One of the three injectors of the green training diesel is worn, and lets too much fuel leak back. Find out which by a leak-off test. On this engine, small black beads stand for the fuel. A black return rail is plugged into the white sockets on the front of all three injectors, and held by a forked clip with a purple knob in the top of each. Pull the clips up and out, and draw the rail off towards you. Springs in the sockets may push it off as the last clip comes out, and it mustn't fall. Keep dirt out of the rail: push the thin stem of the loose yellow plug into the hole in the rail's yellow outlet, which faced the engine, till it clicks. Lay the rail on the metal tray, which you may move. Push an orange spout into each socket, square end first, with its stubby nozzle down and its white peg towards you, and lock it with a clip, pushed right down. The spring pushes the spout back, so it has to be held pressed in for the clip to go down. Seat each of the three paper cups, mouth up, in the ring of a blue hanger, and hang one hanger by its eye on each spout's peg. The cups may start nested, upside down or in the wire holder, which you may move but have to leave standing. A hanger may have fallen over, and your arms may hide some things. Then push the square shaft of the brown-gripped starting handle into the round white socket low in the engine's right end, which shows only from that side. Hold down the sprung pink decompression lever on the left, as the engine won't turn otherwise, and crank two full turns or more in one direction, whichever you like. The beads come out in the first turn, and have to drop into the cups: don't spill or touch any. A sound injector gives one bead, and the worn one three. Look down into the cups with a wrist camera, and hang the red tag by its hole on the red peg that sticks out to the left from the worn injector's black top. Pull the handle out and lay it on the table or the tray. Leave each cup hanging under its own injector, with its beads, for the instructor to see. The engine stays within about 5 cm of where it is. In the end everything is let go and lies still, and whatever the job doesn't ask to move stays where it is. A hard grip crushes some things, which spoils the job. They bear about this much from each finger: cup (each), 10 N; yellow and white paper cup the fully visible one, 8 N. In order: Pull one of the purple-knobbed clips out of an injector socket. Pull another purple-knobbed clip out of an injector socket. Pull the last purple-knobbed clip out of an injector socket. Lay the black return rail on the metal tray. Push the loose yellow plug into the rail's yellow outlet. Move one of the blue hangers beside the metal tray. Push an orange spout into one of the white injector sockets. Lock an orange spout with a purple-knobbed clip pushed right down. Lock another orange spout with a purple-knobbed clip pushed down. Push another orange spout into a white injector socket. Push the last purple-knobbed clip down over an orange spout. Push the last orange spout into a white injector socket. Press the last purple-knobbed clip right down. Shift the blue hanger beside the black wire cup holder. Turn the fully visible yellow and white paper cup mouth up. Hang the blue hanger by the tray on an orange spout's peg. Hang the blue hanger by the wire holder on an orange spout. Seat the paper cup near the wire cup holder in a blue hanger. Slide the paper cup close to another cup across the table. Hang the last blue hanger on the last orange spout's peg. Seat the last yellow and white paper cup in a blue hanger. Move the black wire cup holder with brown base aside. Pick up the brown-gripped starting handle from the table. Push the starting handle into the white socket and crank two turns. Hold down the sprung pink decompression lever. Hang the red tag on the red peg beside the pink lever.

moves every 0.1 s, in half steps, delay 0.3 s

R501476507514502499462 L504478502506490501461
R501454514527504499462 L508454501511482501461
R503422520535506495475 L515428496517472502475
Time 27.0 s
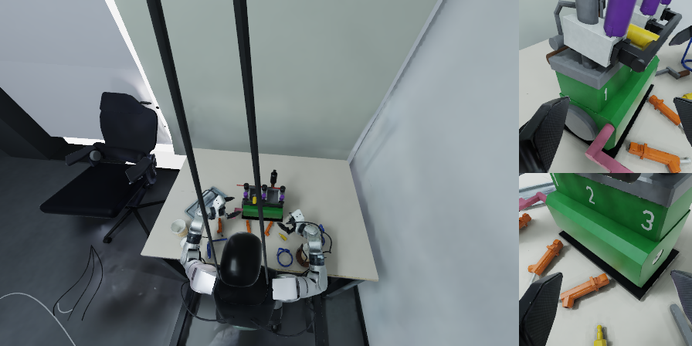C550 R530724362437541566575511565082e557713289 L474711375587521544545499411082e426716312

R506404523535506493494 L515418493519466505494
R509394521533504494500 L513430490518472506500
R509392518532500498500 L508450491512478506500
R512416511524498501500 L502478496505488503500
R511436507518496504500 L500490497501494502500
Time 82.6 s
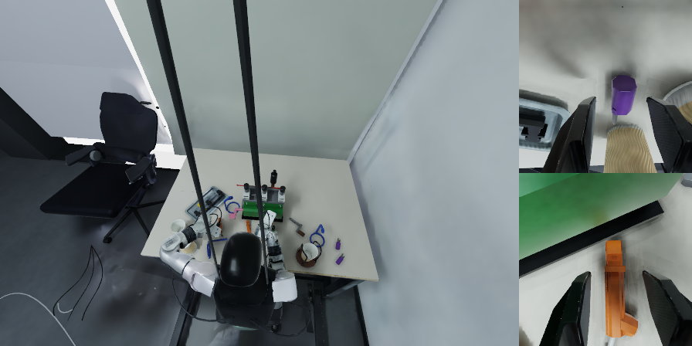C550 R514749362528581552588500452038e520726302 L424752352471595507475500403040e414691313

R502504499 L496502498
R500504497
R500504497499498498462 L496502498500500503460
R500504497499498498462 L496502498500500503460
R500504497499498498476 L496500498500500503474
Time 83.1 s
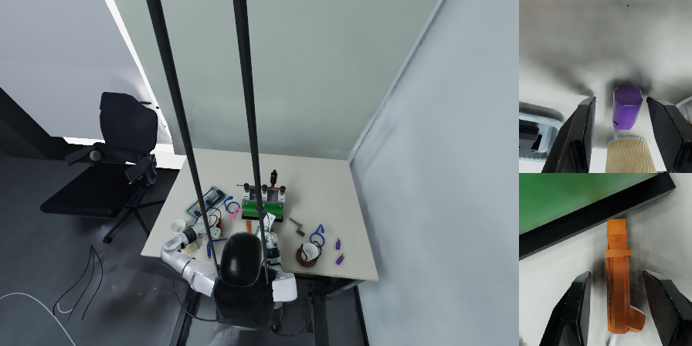C550 R513752360528582550588500452038e518727300 L424754353471596507475500403040e414692313

R500504497500500500485 L499500498500500500481
R500504497498500501485 L499500498500500500481
R500504497498500501485 L500500500500500500481
R507484505506500495490 L502482499
R510462513515500490490 L502466499
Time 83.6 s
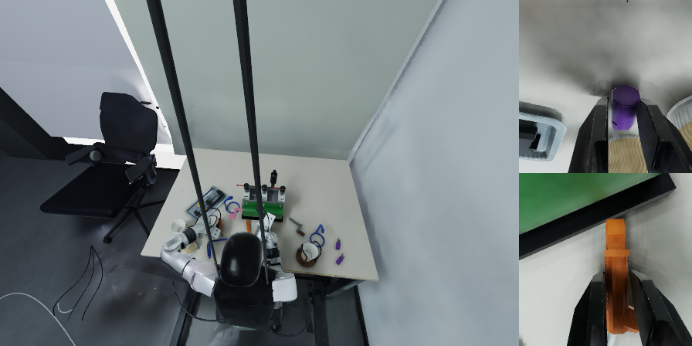C550 R513752360528581551588499452016e518727300 L423754353470595507475500403019e414692313

R512442521524500486490 L502450503
R513434526529500485490 L505448503
R506450521521500491490 L507466502
R500470513513500497490e492498503 L507484502
R497480510508500501490 L505494503
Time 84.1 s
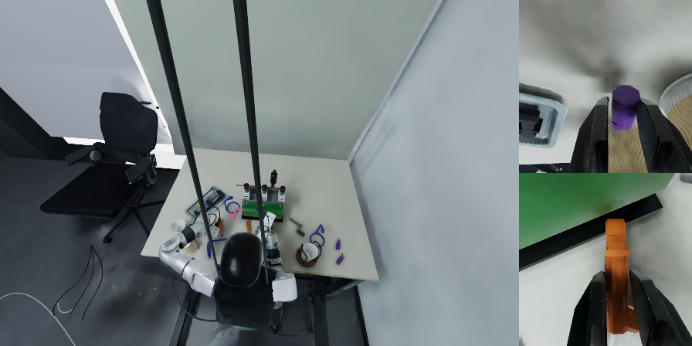C550 R515748362532576557588498453016e519727300 L422749352469595507475499403019e413690312

R500480510508502501490 L505496503
R500482510508500501490 L504496505
R500484510507502502490 L504496505
R499484511507500502490 L502496503
R497486510507500502490
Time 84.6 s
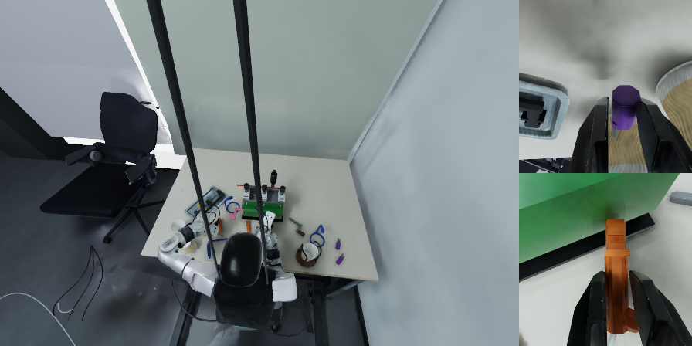C550 R515745362534572560588497453016e518727300 L423746352469595507475499403019e413688312

R497486510507500502490
R497486510507500502490
R497486510507500502490
R509480493508498504490 L531480494501504489490
R520476477511498507490 L564462488501508479490
R522470467525482521490 L595444488503510459490
R520468464537468534490e552524421 L611436491505508448490
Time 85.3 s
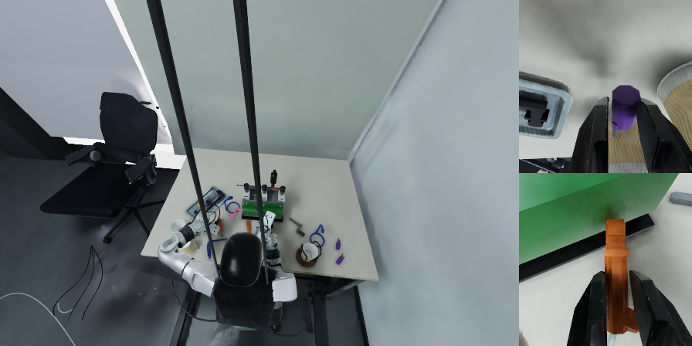C550 R515744362534572561588498453016e519727299 L423745353471595508474500403019e413688312

R510454477546456545490e564514423 L611430501507500438490
R502442486544454549490 L610428510509496431490
R500434497537450553490 L603426518510490429490
R502432499530450558490 L600424523511486427490
R507430505518450565490 L598422527513484429490e502498503
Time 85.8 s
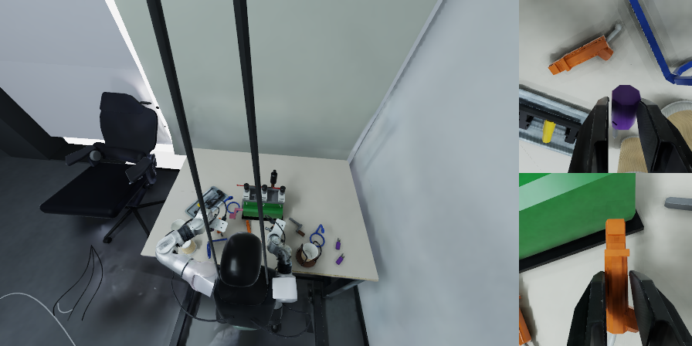C550 R520739356507562578593525472016e528730288 L444733352504599512473513405019e412685311

R513432507507454571490 L596422528513482429490e502502506
R518430514501458576490 L596418528514482430490
R520432512498464578490 L596418528515482432490
R522440515495470578490 L599416529516482436490
R521444517494472579490 L602416526516484439490
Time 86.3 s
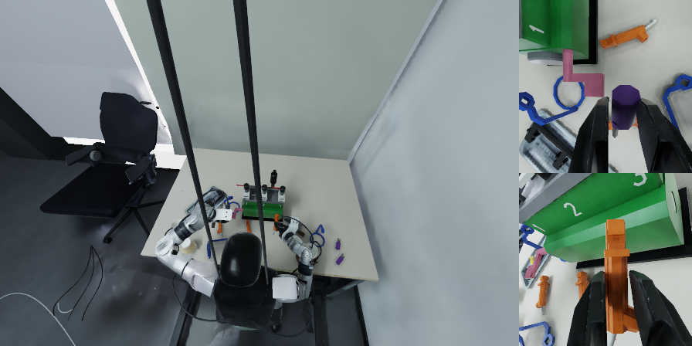C550 R521725357454540580576564511016e544725287 L465715358551583525496531405019e413685312

R518450519495474578490 L603418523515484445490
R515456522496476575490 L603418523516484449490
R511474517495484558490 L605424524512482454490
R510482513495490542490 L610430523511484459490
R508490507497496522490 L614446527506480462490
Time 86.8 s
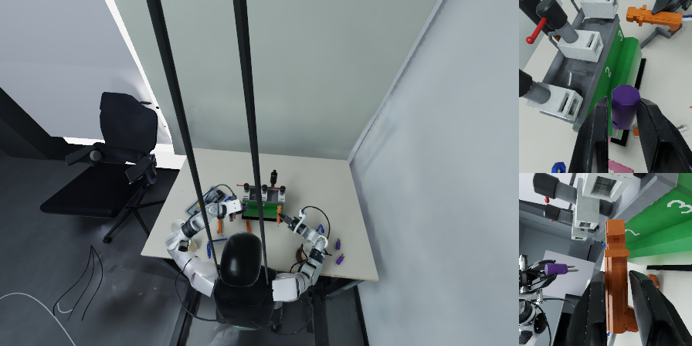C550 R523712362423505563525594522016e551716297 L488697364577548541524538411019e420690319

R508492504500498510490 L613458533503478465490
R508492501e512490496 L615490536492472471490
R508490501e512490493 L612508544488466472490
R507484502504504505490 L584524541487468480490e604530496
R507486502504504505490 L557528534489472486490
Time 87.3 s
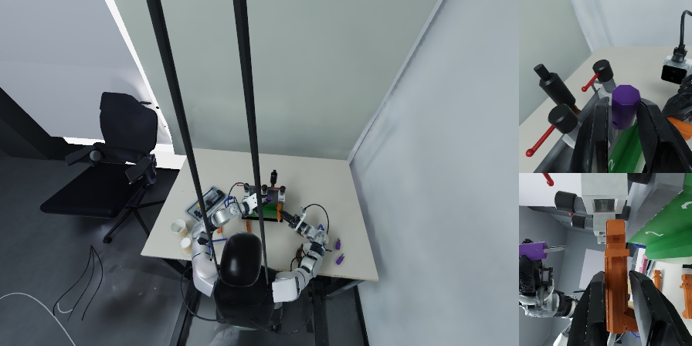C550 R523712363419491557502598519016e552712302 L516683369582518555549529418019e442697331

R507488502 L523518523495482494490
R504492502 L510506510500492497490
R503494500 L503498500
L506496495
L506498495
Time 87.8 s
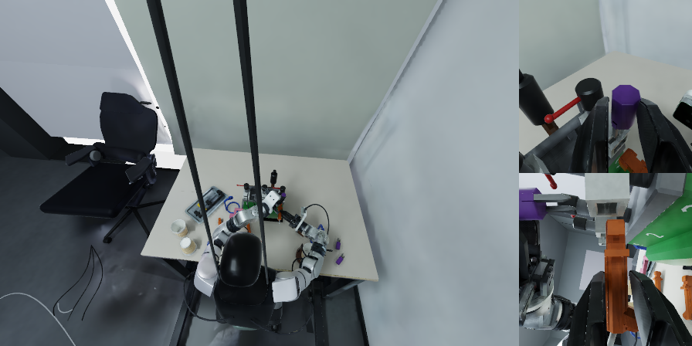C550 R524710364420489559501598520016e553711301 L528688376573516567565516425019e459702331

L506498495
L507496492
L505498493
L503498495
L503498498
